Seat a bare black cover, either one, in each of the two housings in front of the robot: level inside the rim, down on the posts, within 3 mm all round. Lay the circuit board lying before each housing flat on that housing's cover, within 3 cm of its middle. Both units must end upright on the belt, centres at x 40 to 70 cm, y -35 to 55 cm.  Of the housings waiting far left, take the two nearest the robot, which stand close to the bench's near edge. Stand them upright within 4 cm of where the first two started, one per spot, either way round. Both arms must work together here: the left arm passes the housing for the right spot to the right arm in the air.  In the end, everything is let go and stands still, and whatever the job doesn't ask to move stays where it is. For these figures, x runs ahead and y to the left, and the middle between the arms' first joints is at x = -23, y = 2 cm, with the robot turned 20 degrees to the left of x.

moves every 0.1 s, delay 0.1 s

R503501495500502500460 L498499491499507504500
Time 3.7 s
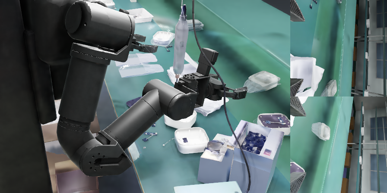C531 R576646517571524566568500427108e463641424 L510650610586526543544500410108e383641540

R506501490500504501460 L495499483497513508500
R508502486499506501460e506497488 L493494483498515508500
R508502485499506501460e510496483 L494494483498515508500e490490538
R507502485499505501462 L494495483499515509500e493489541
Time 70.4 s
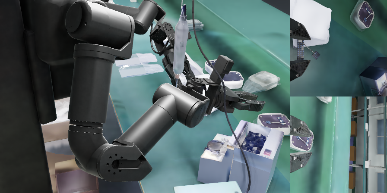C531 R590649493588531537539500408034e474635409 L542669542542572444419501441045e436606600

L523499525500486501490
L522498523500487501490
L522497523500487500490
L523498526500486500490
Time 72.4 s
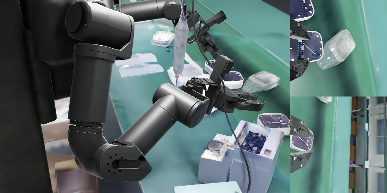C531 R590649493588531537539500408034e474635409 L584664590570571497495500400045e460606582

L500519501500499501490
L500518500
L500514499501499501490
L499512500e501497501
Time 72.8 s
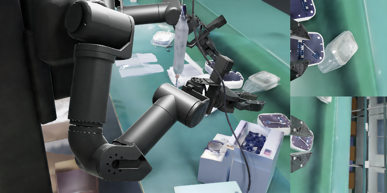C531 R590649493588531537539500408034e474635409 L585669591570571498497500400045e461606581

L500511499e501496501
L499510505
L500509504500499500490
L500507500
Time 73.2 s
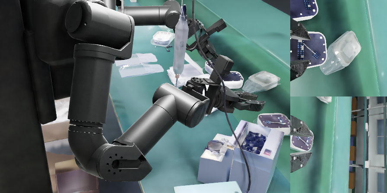C531 R590649493588531537539500408034e474635409 L585673592570571498497500400045e462606581

L499506499
L499504499
L499503499
L499503499
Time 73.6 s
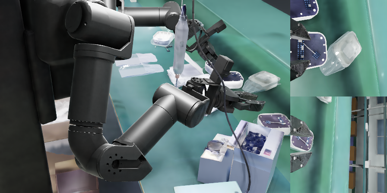C531 R590649493588531537539500408034e474635409 L585674592570571498498500400045e462606580

L499503499
L500502499
hold
hold
hold
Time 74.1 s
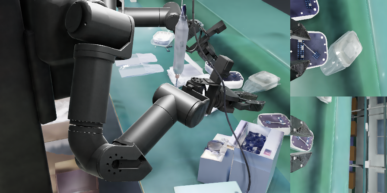C531 R590649493588531537539500408034e474635409 L585674592570571498498500400045e462606580

hold
L500502500501496500490
L501504501500492501490
L501504497499495501514
L501501498499498500512
L499500501500499500509
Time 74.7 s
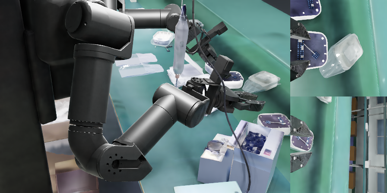C531 R590649493588531537539500408034e474635409 L585675592569572504504501400049e463607578

hold
L496493502499498500500
L491487504499497500500e489499515
L481485508500493499500e477508521
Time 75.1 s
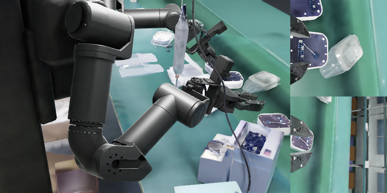C531 R590649493588531537539500408034e474635409 L584674592569572504506500400055e461608579

L472487512502490498500
L467493510500489498540
L466497509499488498540
L466497510499488498540
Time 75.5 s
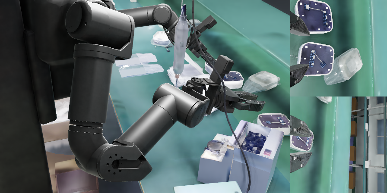C531 R590649493588531537539500408034e474635409 L573669596570570516521501402072e449614585

L465497510500488499527
L465497511500488499515
L466497510500488498507
L465497511500488498500
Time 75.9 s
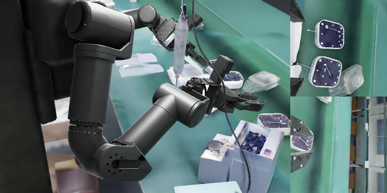C531 R590649493588531537539500408034e474635409 L560667601567569529539501408108e437623585

L465497510500488498500
L466496511500487498500
L466497511500487498500
L466497511500488499500
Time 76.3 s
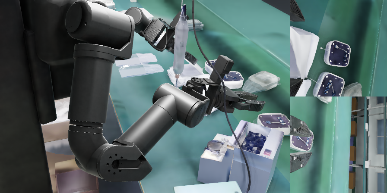C531 R590649493588531537539500408034e474635409 L546666605562566541555501416109e426630583

L465497512501488499500
L465496512501487498500
L465497511501487499500
L465497511500488499500
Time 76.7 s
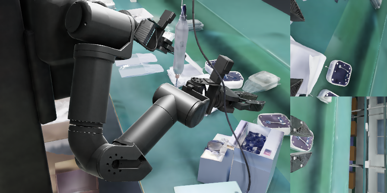C531 R590649493588531537539500408034e474635409 L532664610555565553569501428109e417634579

L465496511500488498500
L464496512501487499500e479510483
L465496511502488499500e482511480
L466496510501488499500
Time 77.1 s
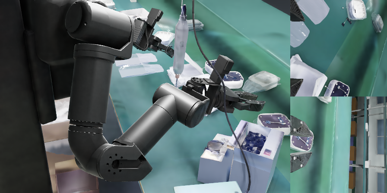C531 R590649493588531537539500408034e474635409 L518662614545563563581501441109e408637574

L465497511501487499500
L466496511501487499500
L465496511501487499500
L465495512501487499500e489509475
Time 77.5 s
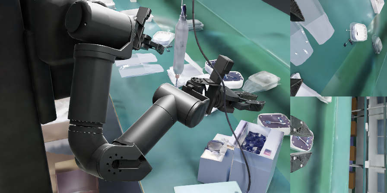C531 R590649493588531537539500408034e474635409 L504661619534561571590500457109e402640568

L465496511501488499500e491509471
L464497510501487500500
L464497512502487500500
L480497507501493499500
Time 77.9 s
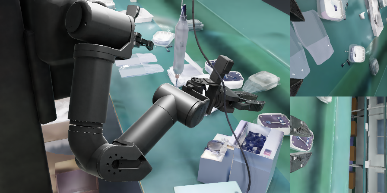C531 R590649493588531537539500408034e474635409 L490659623521559578596501474109e398642559

L481498506501493500500e498504483
L478497507501492500500e500505480
L478498506500492500500
L486498504500495500500
